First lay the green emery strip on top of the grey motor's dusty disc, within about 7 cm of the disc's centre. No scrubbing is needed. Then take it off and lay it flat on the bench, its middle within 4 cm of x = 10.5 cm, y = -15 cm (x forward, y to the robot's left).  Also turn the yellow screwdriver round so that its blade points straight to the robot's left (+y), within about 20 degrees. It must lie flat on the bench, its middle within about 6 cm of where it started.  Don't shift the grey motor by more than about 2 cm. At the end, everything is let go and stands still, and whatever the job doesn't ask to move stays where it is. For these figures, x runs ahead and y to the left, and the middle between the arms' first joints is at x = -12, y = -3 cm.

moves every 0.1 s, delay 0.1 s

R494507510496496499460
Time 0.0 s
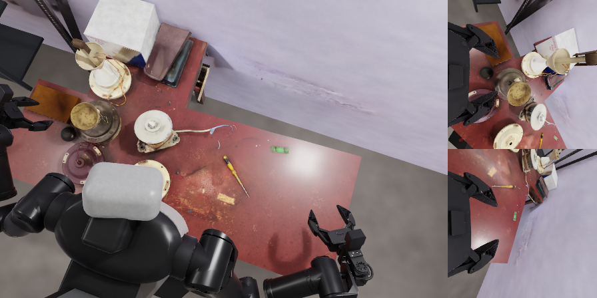C578 R589769255485558580599501517093e519751182 L331770342543583536566499424093e327740243

R489514520493493499460
R481522535486485496461e526481491
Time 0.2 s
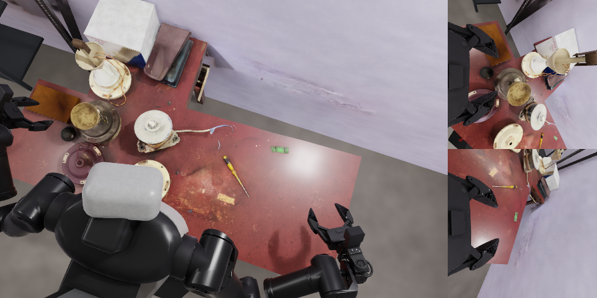C578 R588771257484561578598501520079e520750182 L331770342543583536566499424093e327740243

R476528542481479494478e542471492
R470532544476472490492
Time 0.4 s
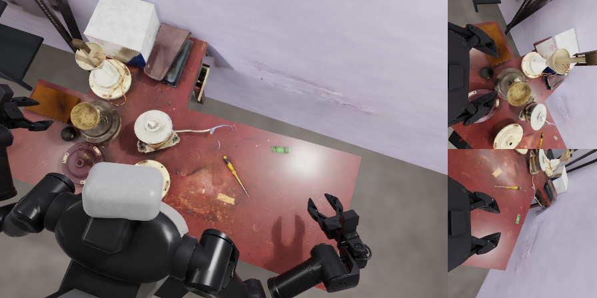C578 R585776265478569569595500530053e526746181 L331770342543583536566499424093e327740243

R471534543474471488500
R473532544474469484500
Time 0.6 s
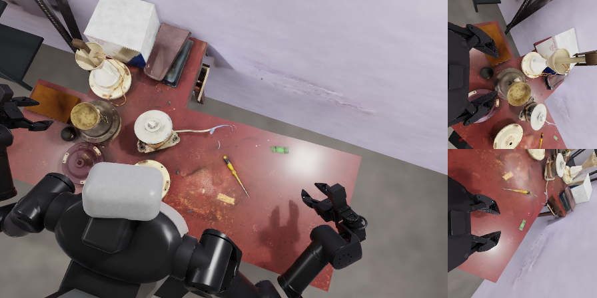C578 R580782273472582550588500548049e536739183 L331770342543583536566499424093e327740243

R475531544475468480500e558452548
R475531543478467477500e545460558
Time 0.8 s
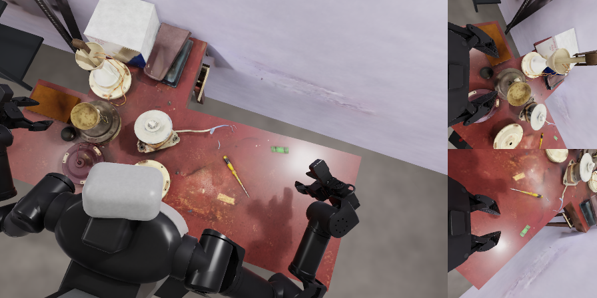C578 R575788283475592529575500566048e547732191 L331770342543583536566499424093e327740243

R476531541479466474500
R475533547482466472500e504506574
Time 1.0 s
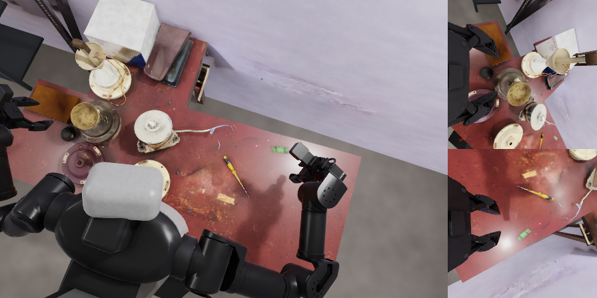C578 R571794290485598512561500579048e555726202 L331770342543583536566499424093e327740243

R472532555485465470500e491516577
R471534556490467472500e482520569
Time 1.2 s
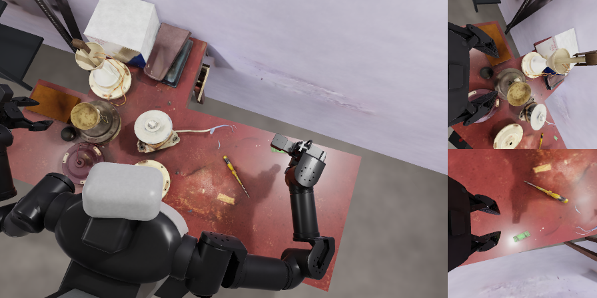C578 R567800297502600499543500590048e555728214 L331770342543583536566499424093e327740243

R471536552494472476500
R482535533496483485500
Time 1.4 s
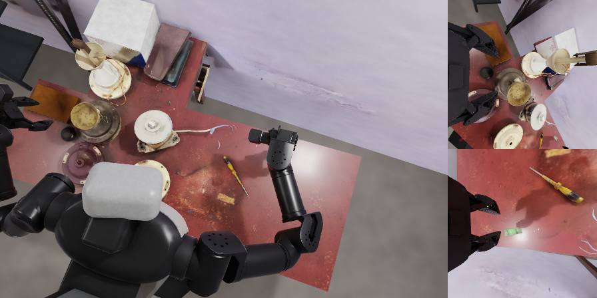C578 R562807309523597496522499598048e551732227 L331770342543583536566499424093e327740243

R486534521498491492500
R496527510499497496500
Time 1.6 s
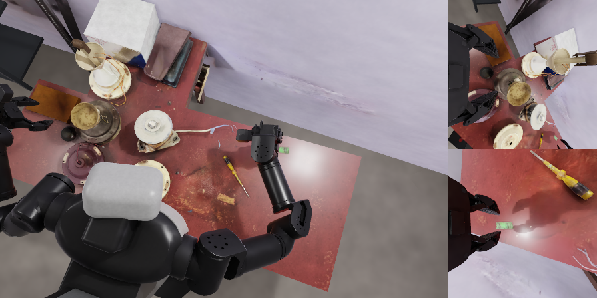C578 R558815315532595497511500599048e546736234 L331770342543583536566499424093e327740243

R496522504
R500510501
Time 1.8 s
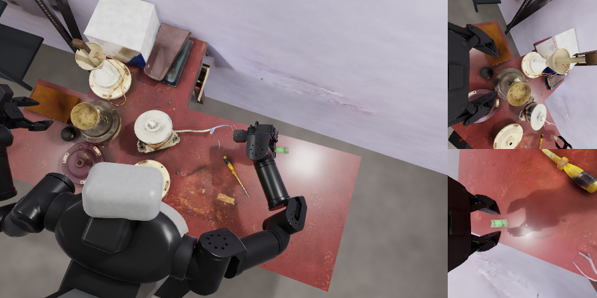C578 R557820317534594497509500600048e544737237 L331770342543583536566499424093e327740243

R499503501
hold
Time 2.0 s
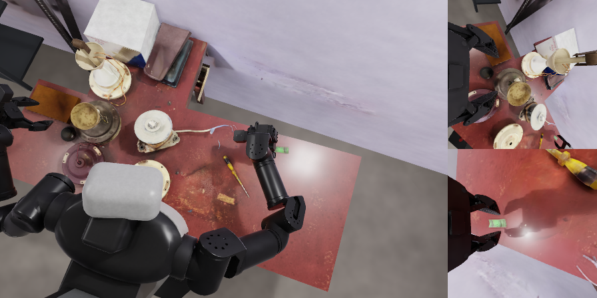C578 R557821317534594496510500600048e543738237 L331770342543583536566499424093e327740243

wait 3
R501502500500499500500
R501503499500498500500
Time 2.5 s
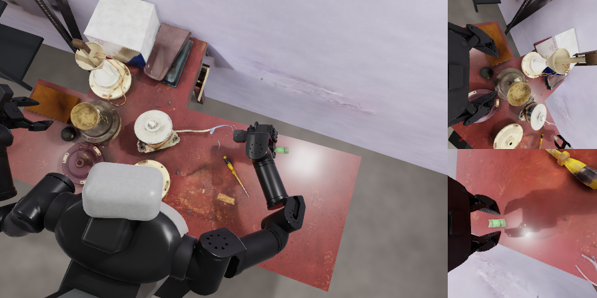C578 R557822317534594497509500600048e543738237 L331770342543583536566499424093e327740243

R502504498
R502504497500499500500
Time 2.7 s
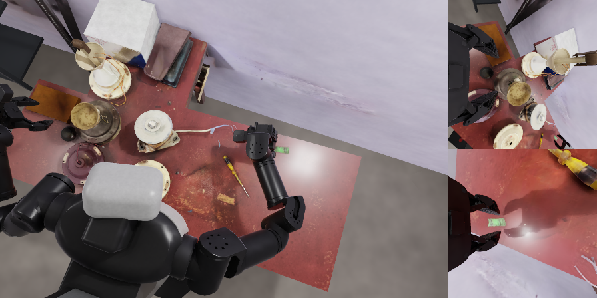C578 R557822317534594497508500600048e543738237 L331770342543583536566499424093e327740243

R501505497
R501505497
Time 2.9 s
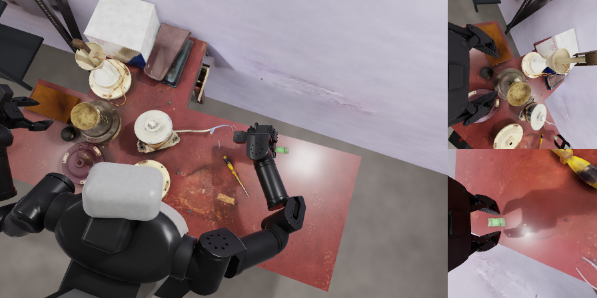C578 R558823317534594498507500600048e543738237 L331770342543583536566499424093e327740243

R500505498
R500506498
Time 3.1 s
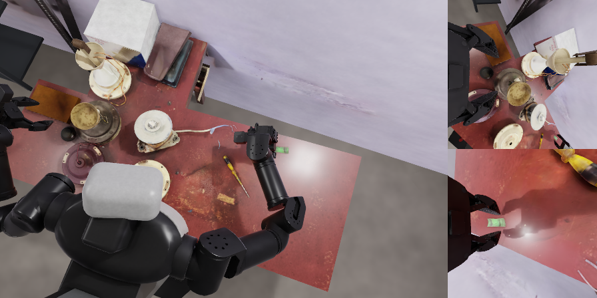C578 R558823317534594498507500600048e543738237 L331770342543583536566499424093e327740243

R499506498
R499506498
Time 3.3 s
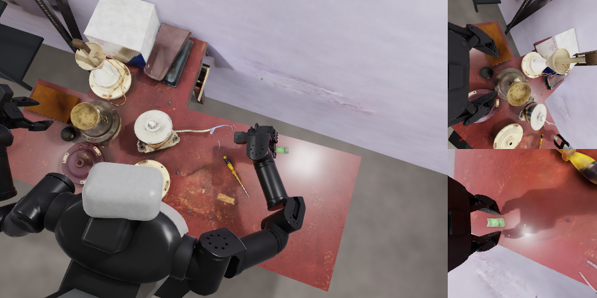C578 R558824317534594498507500600048e543738237 L331770342543583536566499424093e327740243

R498506498
R498506498
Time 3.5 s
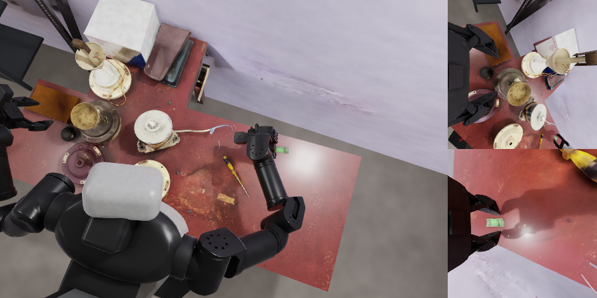C578 R558825317534594498507500600048e543738237 L331770342543583536566499424093e327740243

R500500500
hold
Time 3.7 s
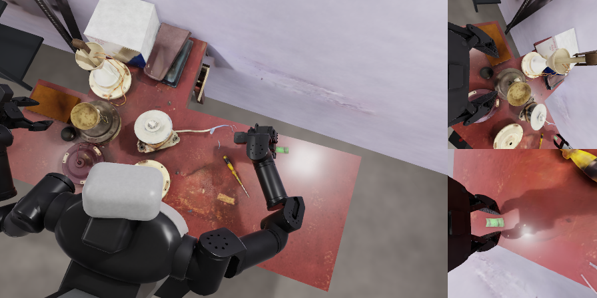C578 R558825317534594498507500600049e542739237 L331770342543583536566499424093e327740243

R500500499
hold
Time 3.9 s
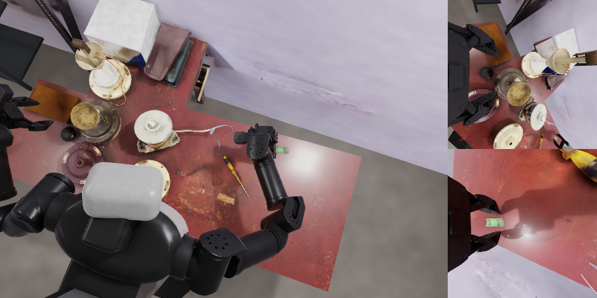C578 R558825317534594498507500600049e542739237 L331770342543583536566499424093e327740243

hold
R500497499500500500460
R500495499500500500460
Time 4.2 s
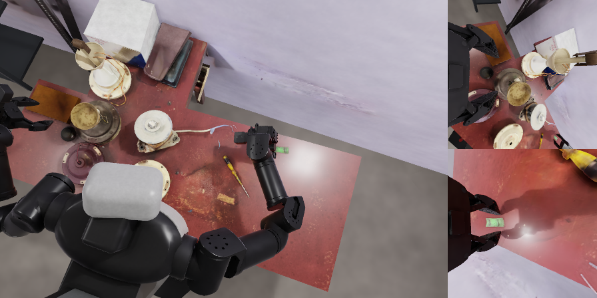C578 R558825317534594498507500600044e542738237 L331770342543583536566499424093e327740243

R500497500500500500461
R501498500500500500475
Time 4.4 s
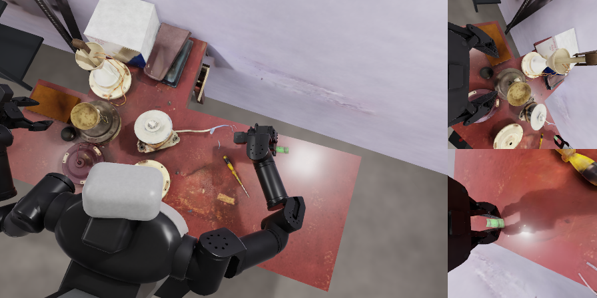C578 R558824317534594498507500600026e543738237 L331770342543583536566499424093e327740243

R500483500501501500475
R498468500501501500475
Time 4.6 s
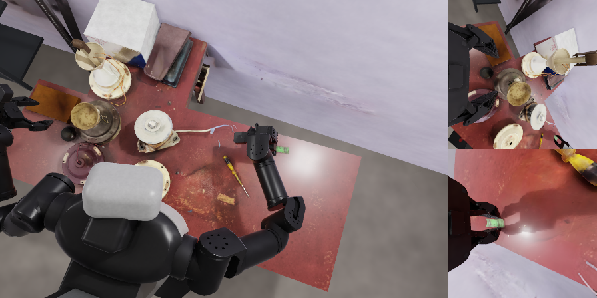C578 R558823317534594497507500600026e543738237 L331770342543583536566499424093e327740243

R489448503501490500490
R481437504501480499490
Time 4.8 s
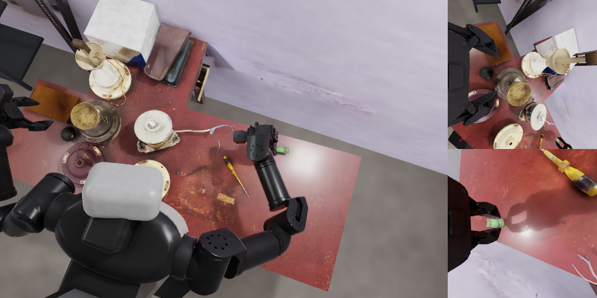C578 R556816316534594498505501600026e546736235 L331770342543583536566499424093e327740243

R467438504502471499490
R456446504501465500490
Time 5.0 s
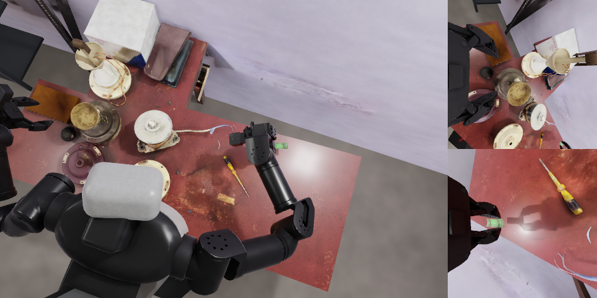C578 R551803317534594504488500599026e550731232 L331770342543583536566499424093e327740243

R447458502501461500490
R445466502501460500490
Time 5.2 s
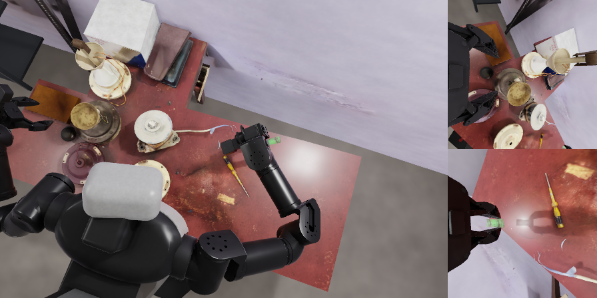C578 R541793317532594513461500592026e554727230 L331770342543583536566499424093e327740243

R442477500500459500490
R444481502501460499490
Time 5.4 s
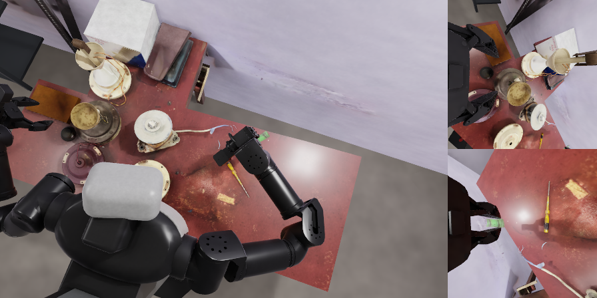C578 R529787317526594522436500577026e556724230 L331770342543583536566499424093e327740243

R445487501501460500490
R443490502501460500490e499490519
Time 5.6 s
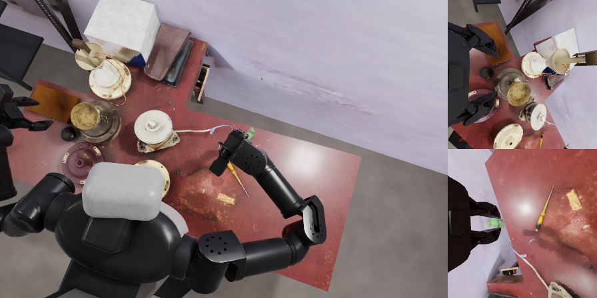C578 R518784317519594529416500554026e556722232 L331770342543583536566499424093e327740243

R444492502501460500490
R442494502501459500490
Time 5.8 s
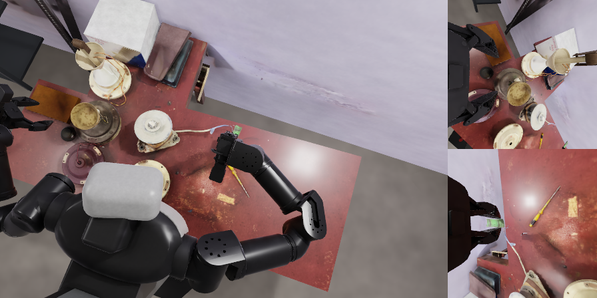C578 R506783317509594533404500527026e556720236 L331770342543583536566499424093e327740243

R443497503501460500490
R441498503501460500490
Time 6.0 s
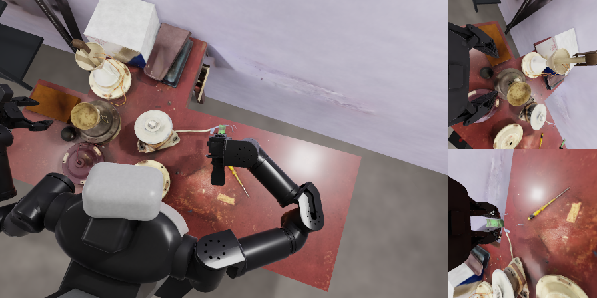C578 R494782317498594535400500497026e554719242 L331770342543583536566499424093e327740243

R438499503500460500490e470506544
R435499503501460500490e462506548
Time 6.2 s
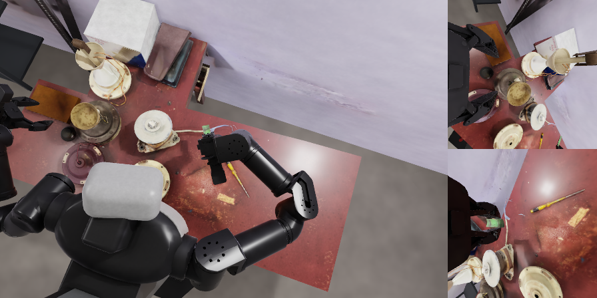C578 R481782317488594533405500467026e549720251 L331770342543583536566499424093e327740243

R431499504501464501490
R431498503501466500490
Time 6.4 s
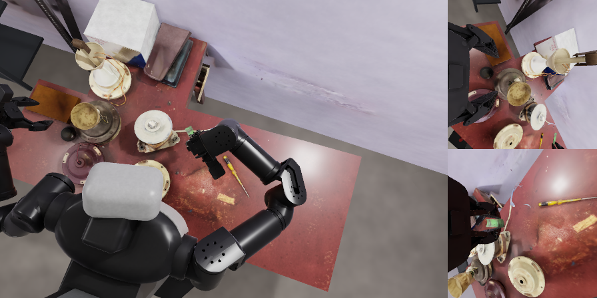C578 R468783317479594528419500442026e541721260 L331770342543583536566499424093e327740243

R428501501500474500490
R428501502500482501490
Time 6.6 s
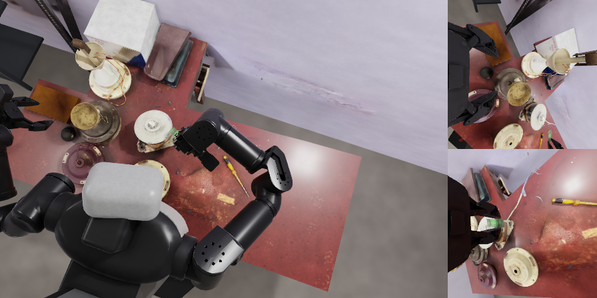C578 R454783318473594523434500425026e531722269 L331770342543583536566499424093e327740243

R440505500500490500490e461489527
R450506500e471484521
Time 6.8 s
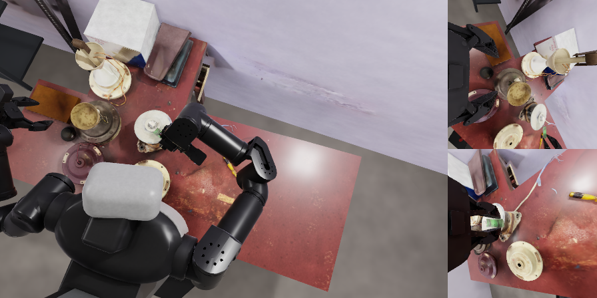C578 R439783318470593520442499418026e521722275 L331770342543583536566499424093e327740243

R470509501
R479510500
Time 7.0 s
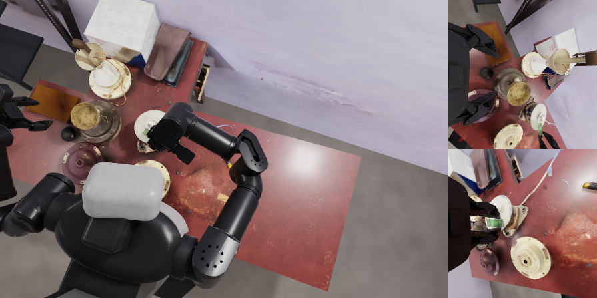C578 R430785318470593520444499417026e515719279 L331770342543583536566499424093e327740243

R491507500
R496503498e502494502
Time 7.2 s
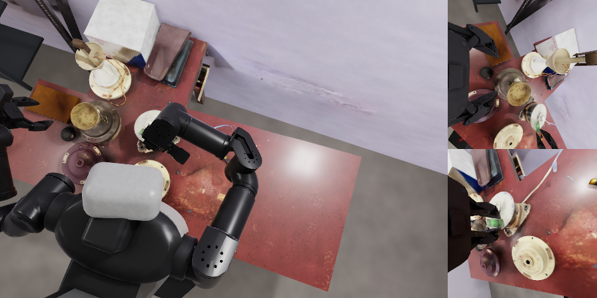C578 R427786318471593520444500417026e512719280 L331770342543583536566499424093e327740243

Re504493502
R502500501
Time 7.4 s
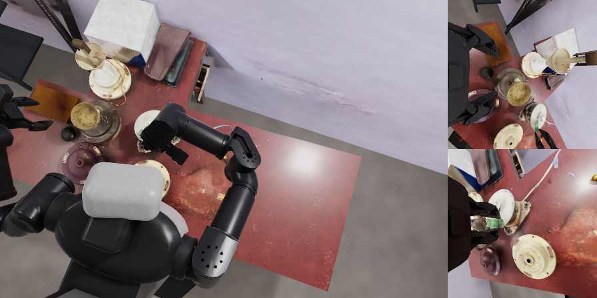C578 R426787318470593520444499417026e512718281 L331770342543583536566499424093e327740243

hold
hold
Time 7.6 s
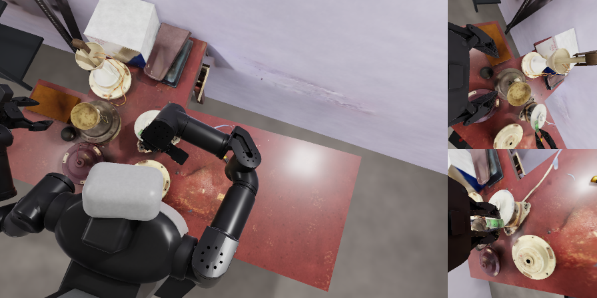C578 R426787318471594520444500417026e512718281 L331770342543583536566499424093e327740243

hold
R500501501
R498502502
R497503502
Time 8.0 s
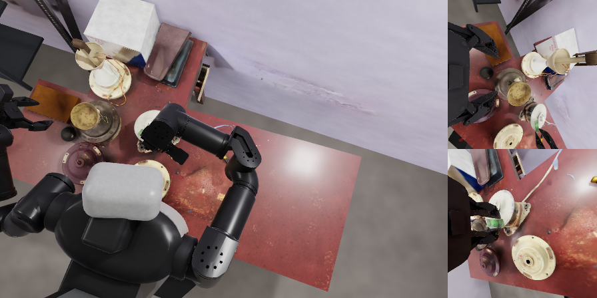C578 R426787318471593520444500417026e512718281 L331770342543583536566499424093e327740243

R496504502e501483506
R496503500e502480507
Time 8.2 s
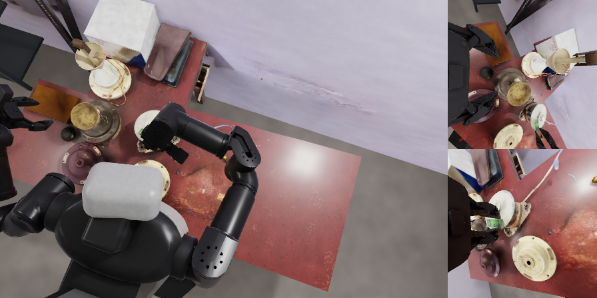C578 R426787319471593520444500417026e512718281 L331770342543583536566499424093e327740243

R503503503
R501504502
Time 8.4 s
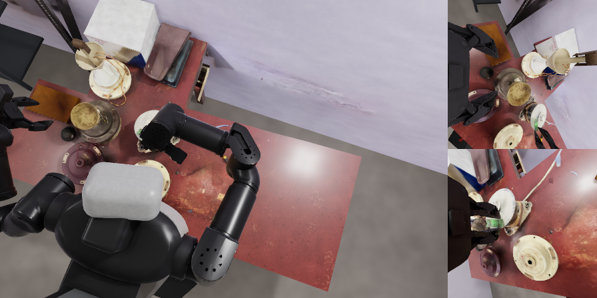C578 R425788319470593520444499417026e512713283 L331770342543583536566499424093e327740243

R499505502
R498504501e498492503
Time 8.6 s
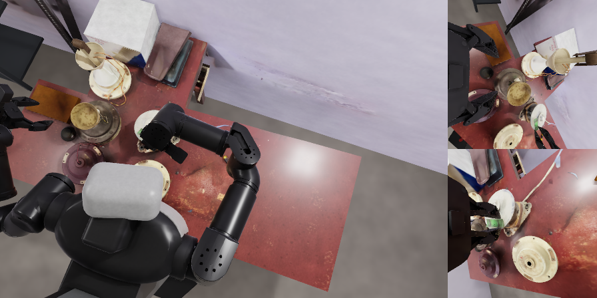C578 R425789319471593520444500417026e512713283 L331770342543583536566499424093e327740243

R498504499e499491503
R501503500
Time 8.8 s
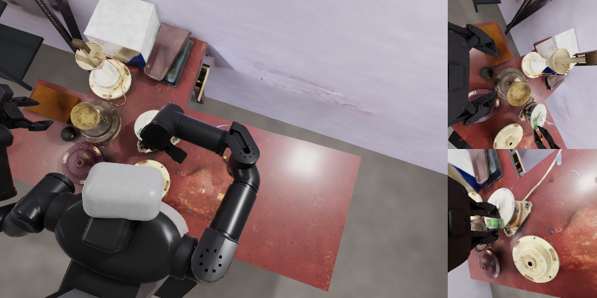C578 R425790320470593520444499417026e512712283 L331770342543583536566499424093e327740243

R500504499
R500504500
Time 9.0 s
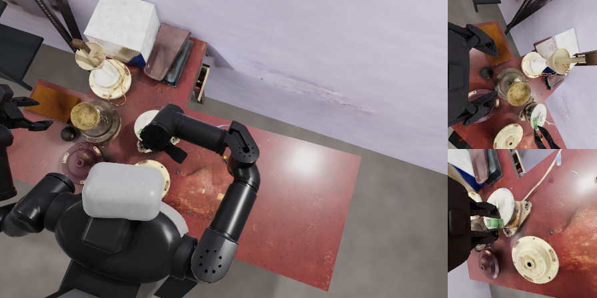C578 R425790320471593520444500417026e512711283 L331770342543583536566499424093e327740243

R500504499
R500500500
